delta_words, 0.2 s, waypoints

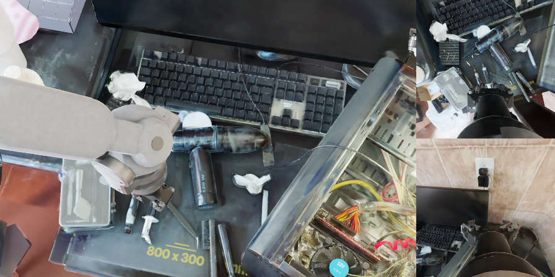R 375 685 490, 4 61 79, 100 -1 -5, 102. L -103 927 277, -1 100 1, 87 1 -49, 26. Camera 975, 0 91 40, 100 0 0

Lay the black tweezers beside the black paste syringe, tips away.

L right 13 up 5 near 7 tipnear 1 cw 24 close 1
